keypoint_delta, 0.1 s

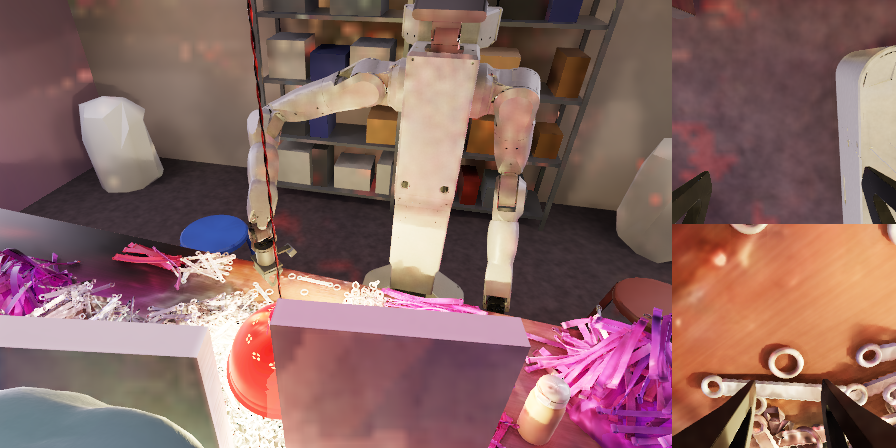R -224 933 1024, 4 100 2, 58 -1 -81, 39. L 600 1306 1026, 3 98 -19, -92 10 38, 89. Base. Camera 986, 0 57 82, 100 0 0

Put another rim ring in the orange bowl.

R497516503492499504499500498 B500500500
